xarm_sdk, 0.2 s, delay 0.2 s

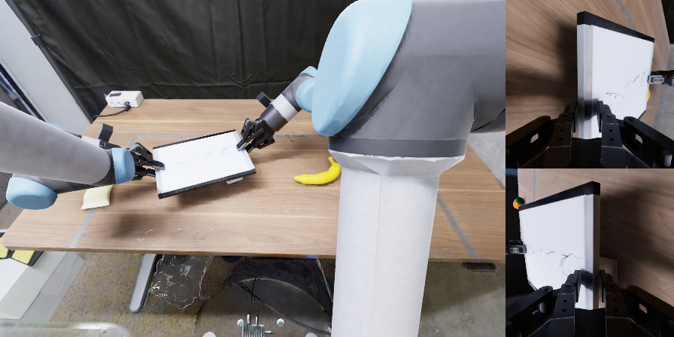R 604 64 91, -28 70 -65, 23 -61 -76, 22. L 505 319 94, 27 -72 -64, 24 -60 77, 22. Camera 27 18 616, 68 2 -73, 2 -100 -1
right.set_servo_cartesian([604.1, 63.7, 91.4, -130.8, 0.7, 21.0])
right.set_gripper_position(220)
left.set_servo_cartesian([505.3, 319.2, 94.0, 130.1, 0.5, 20.9])
left.set_gripper_position(223)

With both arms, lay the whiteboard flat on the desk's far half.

right.set_servo_cartesian([605.9, 63.8, 98.7, -131.0, 0.1, 21.0])
right.set_gripper_position(1)
left.set_servo_cartesian([507.4, 320.2, 100.3, 130.2, 0.0, 20.9])
left.set_gripper_position(3)
